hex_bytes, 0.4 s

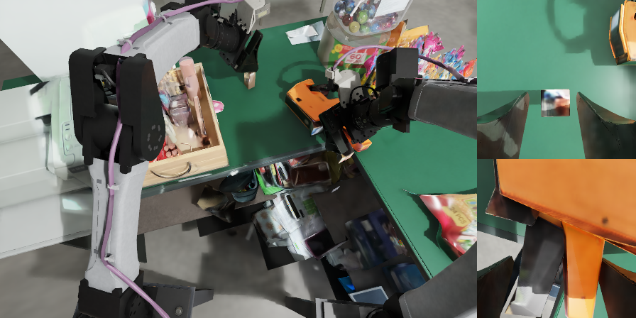R 240 546 334, -28 87 41, 83 0 56, 87. L 16 476 531, 71 59 39, 49 -2 -87, 51. Camera 571, -3 89 45, 100 3 0

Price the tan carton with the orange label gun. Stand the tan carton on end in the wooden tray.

7F981C80480A7FD7D577980080080080E7F27EFD84
